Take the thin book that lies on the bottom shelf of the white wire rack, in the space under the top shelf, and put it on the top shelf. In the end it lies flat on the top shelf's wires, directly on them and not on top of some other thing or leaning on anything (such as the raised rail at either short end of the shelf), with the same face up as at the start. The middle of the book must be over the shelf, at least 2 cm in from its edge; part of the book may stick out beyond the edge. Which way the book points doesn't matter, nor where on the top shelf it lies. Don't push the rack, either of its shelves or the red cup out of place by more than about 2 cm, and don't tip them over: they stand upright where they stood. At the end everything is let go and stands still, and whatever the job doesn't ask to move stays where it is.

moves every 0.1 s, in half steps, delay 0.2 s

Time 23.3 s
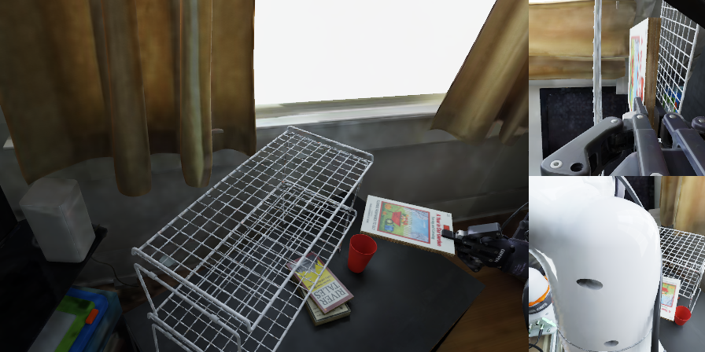C538 R607640384408504539504600498011e629527355

R507512513
R508510515
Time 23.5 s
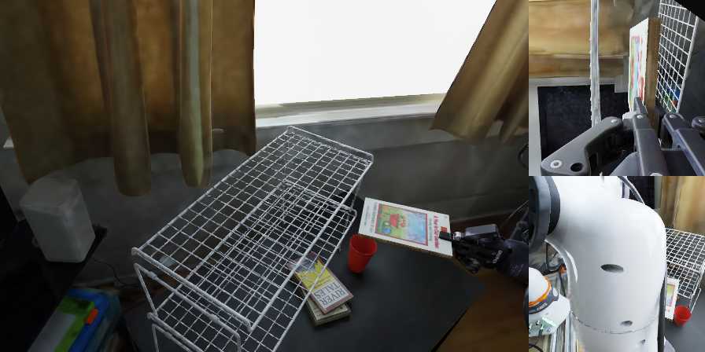C538 R606641384408505538504600498011e625528356

R506510515
R504510517
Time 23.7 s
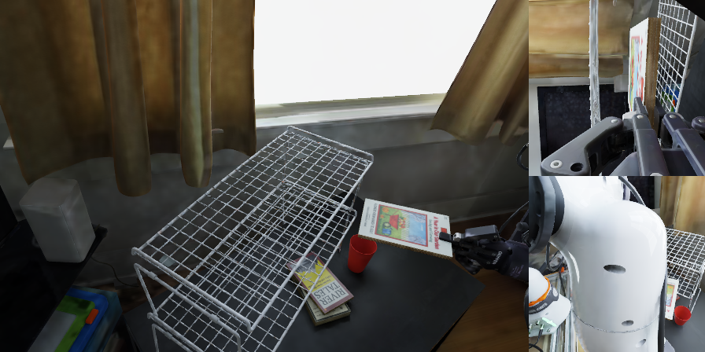C538 R606641383408505538504600497011e625529356

R504510517
R504510517
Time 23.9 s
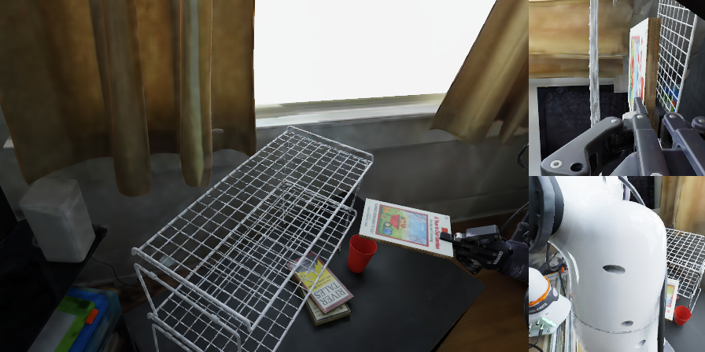C538 R607641383408505539504600498011e625529356

R504510517
R504510517
R503510512
R499510508
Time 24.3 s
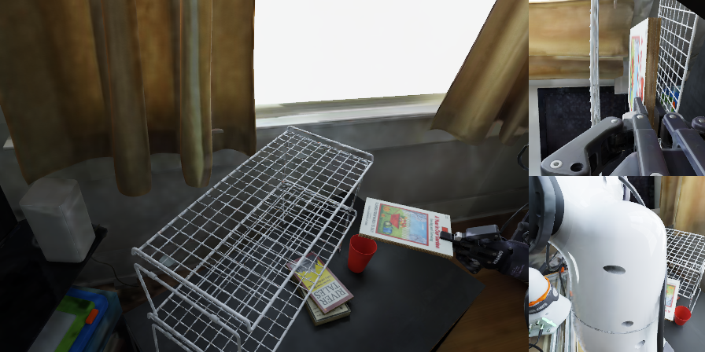C538 R607641384408505540504600498011e625529356

R498508504
R498506502
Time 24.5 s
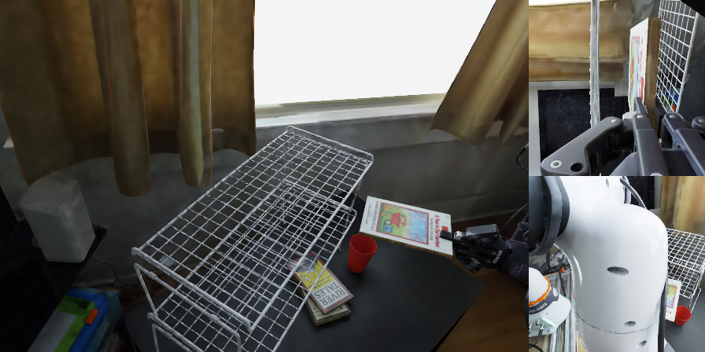C538 R607642385408504540504600498011e625530357

hold
hold
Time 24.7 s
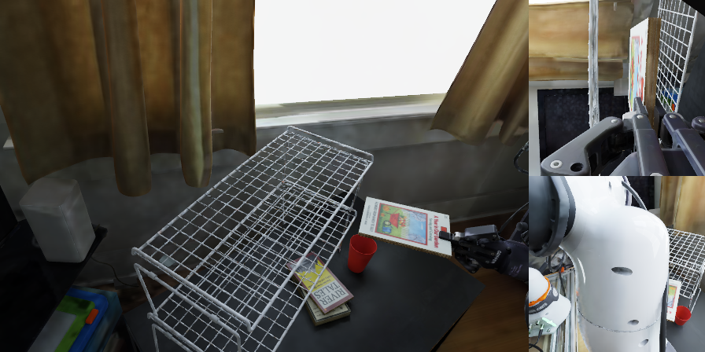C538 R607642385408504540504600498011e624531357

hold
hold
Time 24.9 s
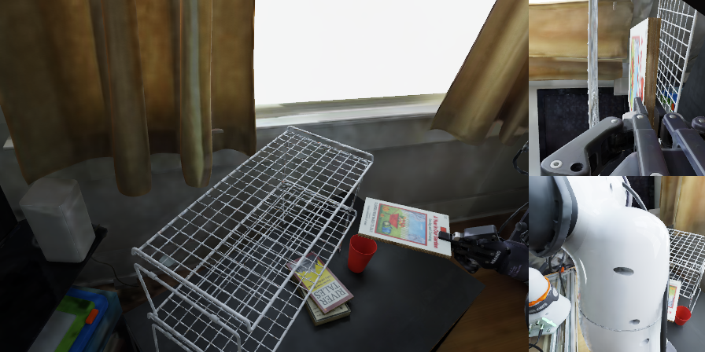C538 R607643385408504540504600498011e624531357

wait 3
R500478486
R499456470498502500490
R494424449
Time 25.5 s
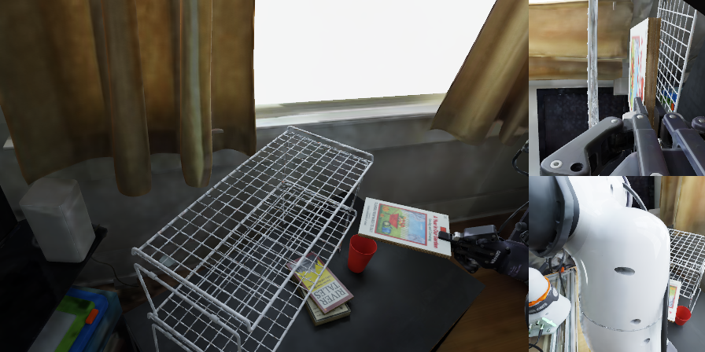C538 R607643385408504539504600499011e624531357

R487394432498504500490
R475370431498506500490
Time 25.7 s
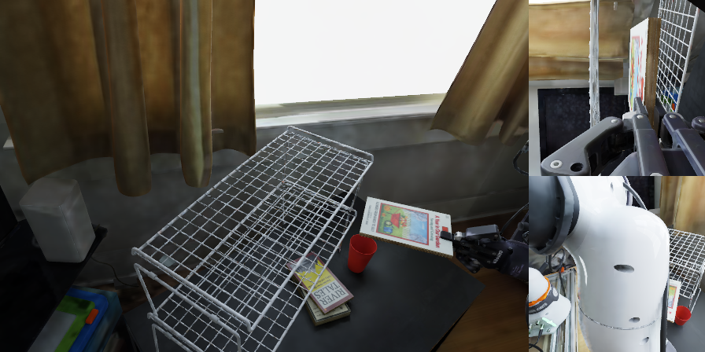C538 R608641384408504540504600498011e623530357

R467354436500506500490
R443354451500506500490
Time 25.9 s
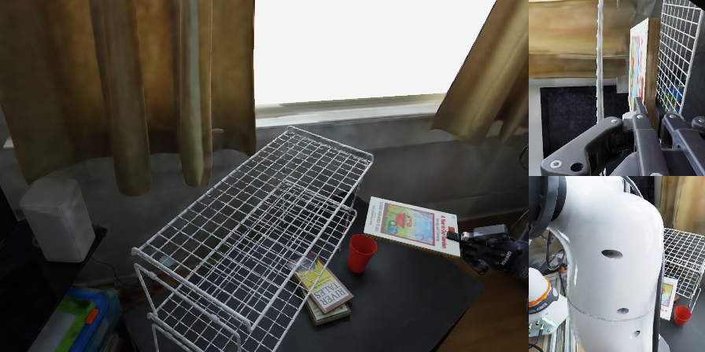C538 R608636380409505540504600497011e621526356

R421360465
R403398489498504500490
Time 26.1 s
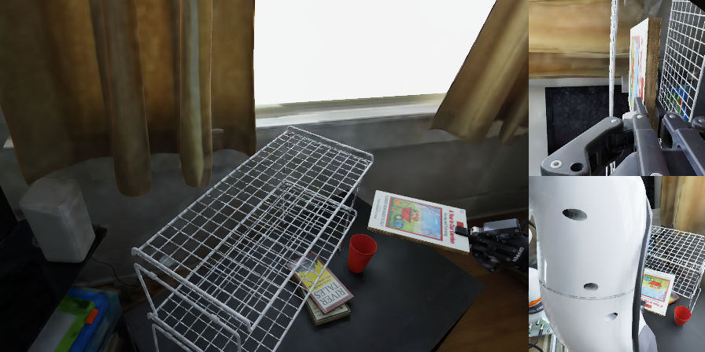C538 R607627376409505542504600498011e619518352

R395432506
R395460523
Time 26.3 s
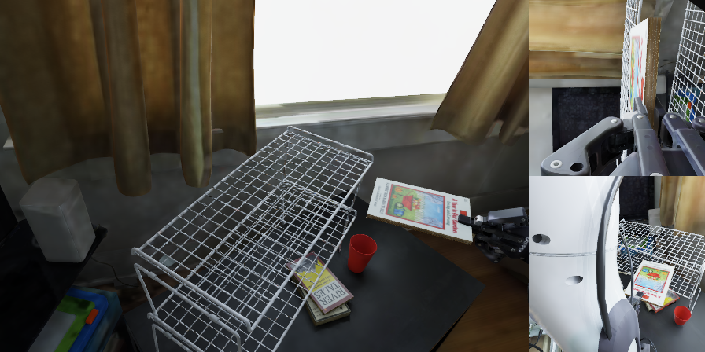C538 R602618375410504543504600499011e616509346

R421478519494504499490
R425492526494504501490
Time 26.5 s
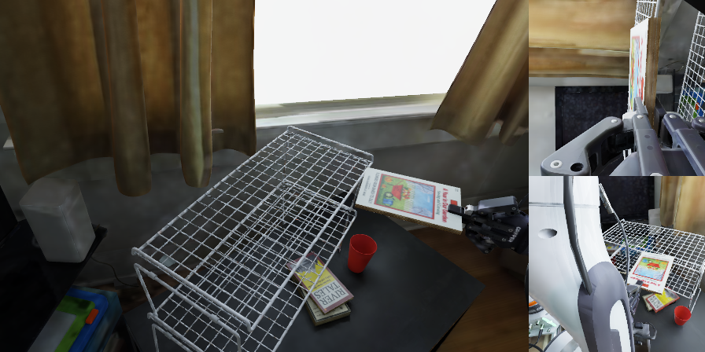C538 R595613376410503543504600500011e613502340

R426500532494506501490
R421504540494506501490
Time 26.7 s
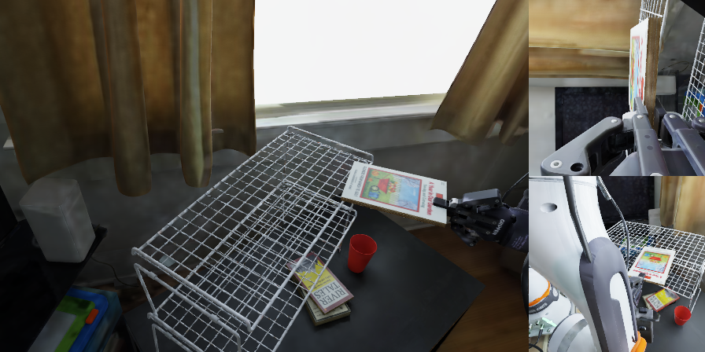C538 R589612378410503543503600501011e610500338

R432504529494504499490
R430504531494502499490
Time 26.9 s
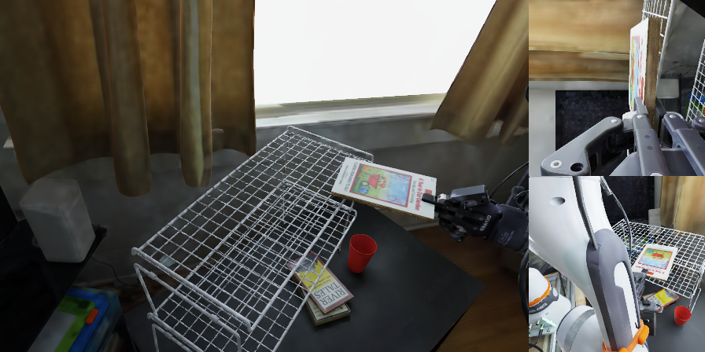C538 R584612381410502544502600501011e608499337

R428502536494502499490
R421502544494504499490
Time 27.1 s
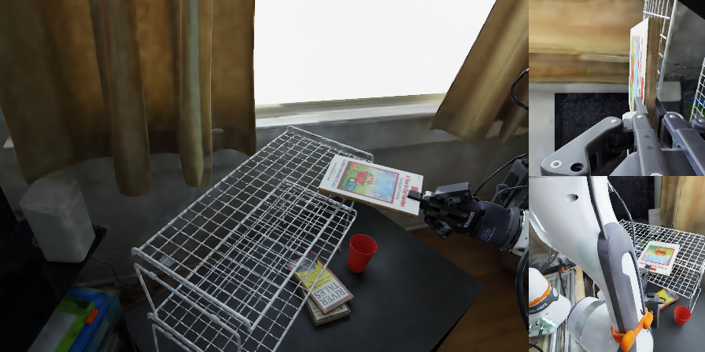C538 R578613383410501544502600501011e605500337

R434502535
R432506537
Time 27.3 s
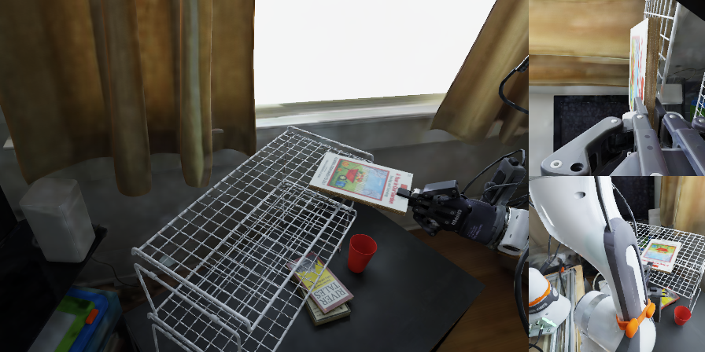C538 R574614386411501545502600501011e603500337

R429510540494500499490
R437512539
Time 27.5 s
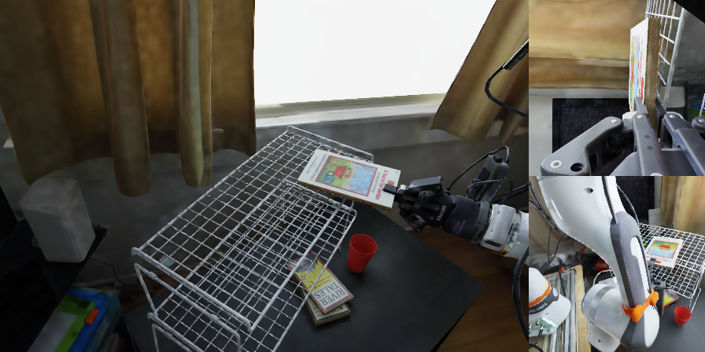C538 R568615389411501546501600501011e600500337

R448530531
R464548520494500499490
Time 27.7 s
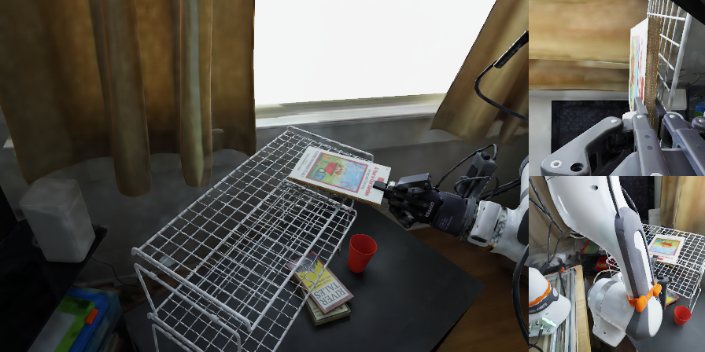C538 R563615392411500546501600501011e598500337

R481554512492502497490
R491552507491502495490
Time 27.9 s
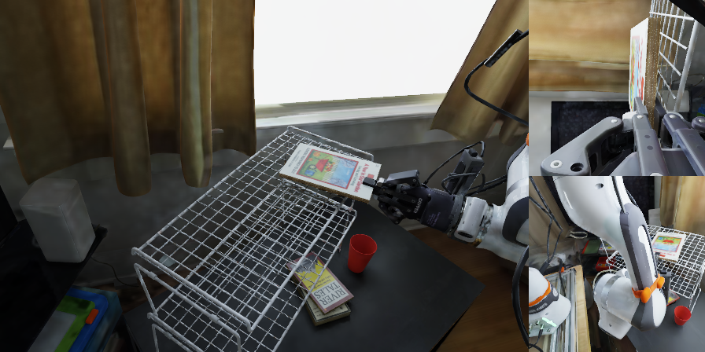C538 R559615394411500546500600502011e597501338

R496538504492500495490
R496526504494500495490
